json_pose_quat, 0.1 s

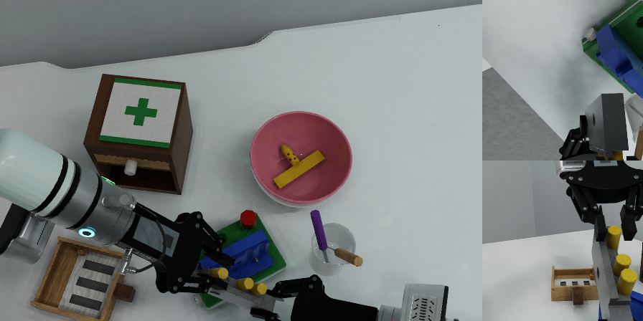R 236 -53 94, 42 87 -26, 90 -44 0, 18. L 265 -4 174, -30 -64 -71, 90 -44 1, 21. Camera 96 1 806, 42 -8 -90, -18 -98 0
{"right": {"position": [0.236, -0.053, 0.094], "rotation": [0.322, -0.673, -0.422, -0.516], "gripper": 0.018}, "left": {"position": [0.265, -0.004, 0.174], "rotation": [0.208, 0.784, 0.488, -0.321], "gripper": 0.021}}

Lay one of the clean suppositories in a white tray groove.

{"right": {"rotation": [0.322, -0.673, -0.422, -0.515], "gripper": 0.000}, "left": {"position": [0.264, -0.004, 0.173], "gripper": 0.006}}
